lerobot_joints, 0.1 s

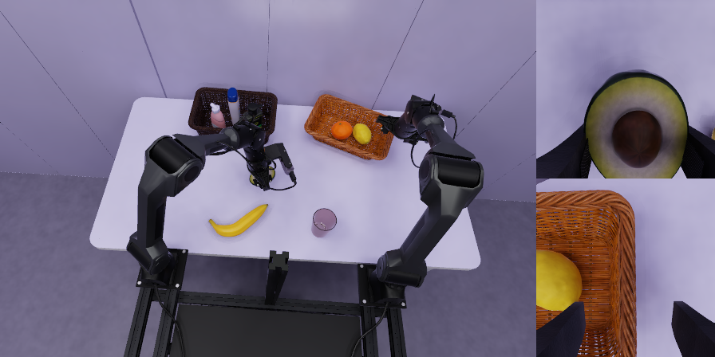R joints -6 108 -78 -7 41 19, 449 -371 131, 39 -10 -92, -37 -93 -6, 62. L joints -37 117 -75 -9 49 34, 297 54 60, 2 -9 -100, -92 -38 2, 59. Camera -185 19 953, 47 1 -88, 7 -100 2
{"right_j1.pos": -6.3, "right_j2.pos": 108.0, "right_j3.pos": -78.3, "right_j4.pos": -6.8, "right_j5.pos": 40.7, "right_j6.pos": 18.6, "right_grip.pos": 62, "left_j1.pos": -36.8, "left_j2.pos": 117.0, "left_j3.pos": -74.8, "left_j4.pos": -9.1, "left_j5.pos": 48.5, "left_j6.pos": 33.6, "left_grip.pos": 59}

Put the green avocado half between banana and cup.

{"right_j1.pos": -6.3, "right_j2.pos": 108.0, "right_j3.pos": -78.3, "right_j4.pos": -6.8, "right_j5.pos": 40.7, "right_j6.pos": 18.6, "right_grip.pos": 62, "left_j1.pos": -36.9, "left_j2.pos": 116.2, "left_j3.pos": -75.3, "left_j4.pos": -8.2, "left_j5.pos": 49.9, "left_j6.pos": 33.6, "left_grip.pos": 18}
